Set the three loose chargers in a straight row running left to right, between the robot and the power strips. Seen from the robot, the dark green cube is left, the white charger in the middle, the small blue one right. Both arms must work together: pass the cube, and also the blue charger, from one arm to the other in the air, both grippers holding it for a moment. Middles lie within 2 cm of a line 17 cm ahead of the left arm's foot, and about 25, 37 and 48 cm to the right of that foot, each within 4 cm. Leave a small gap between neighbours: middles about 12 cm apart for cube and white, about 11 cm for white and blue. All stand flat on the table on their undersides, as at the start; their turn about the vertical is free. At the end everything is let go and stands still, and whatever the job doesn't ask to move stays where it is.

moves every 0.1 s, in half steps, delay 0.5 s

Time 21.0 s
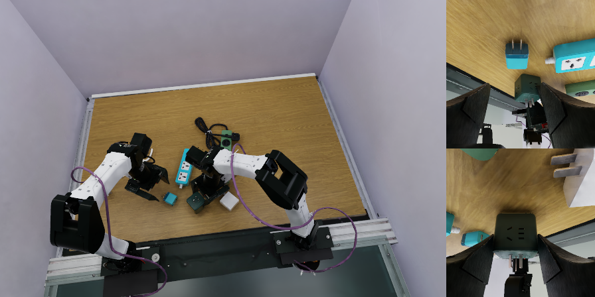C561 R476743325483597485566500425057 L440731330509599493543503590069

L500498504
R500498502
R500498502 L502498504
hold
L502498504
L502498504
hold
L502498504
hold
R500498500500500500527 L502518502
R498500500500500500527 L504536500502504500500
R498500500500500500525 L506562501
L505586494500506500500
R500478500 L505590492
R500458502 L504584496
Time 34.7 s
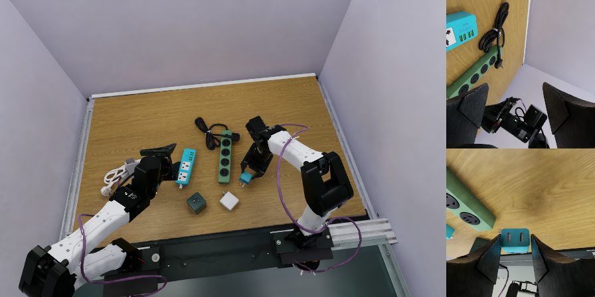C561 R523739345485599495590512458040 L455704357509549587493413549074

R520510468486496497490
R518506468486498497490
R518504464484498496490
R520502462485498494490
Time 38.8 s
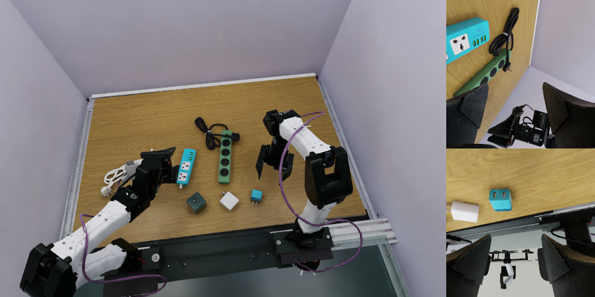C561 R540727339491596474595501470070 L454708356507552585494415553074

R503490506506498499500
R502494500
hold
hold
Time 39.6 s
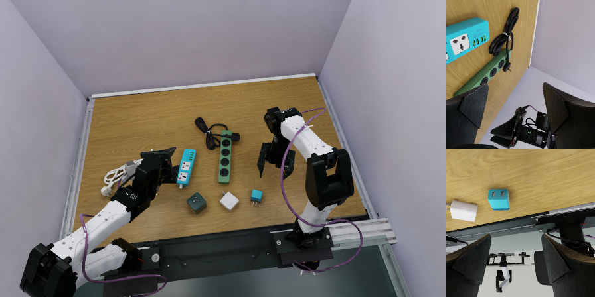C561 R541724341493597477596501473070 L454708356507552585494415553074

hold
hold
hold
hold
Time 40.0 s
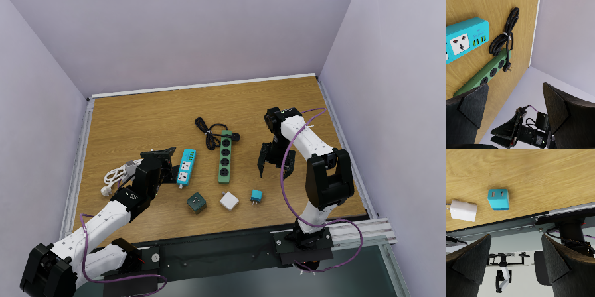C561 R541724341493597477596501473070 L454708356507552585494415553074

hold
hold
hold
hold
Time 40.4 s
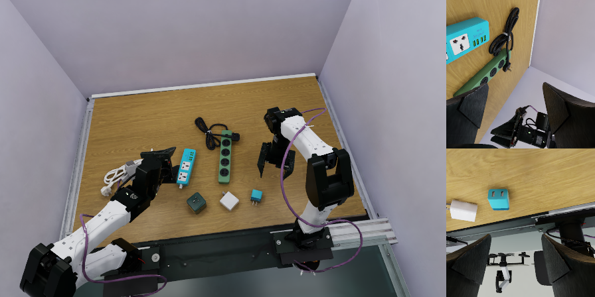C561 R541724341493597477596501473070 L454708356507552585494415553074

done
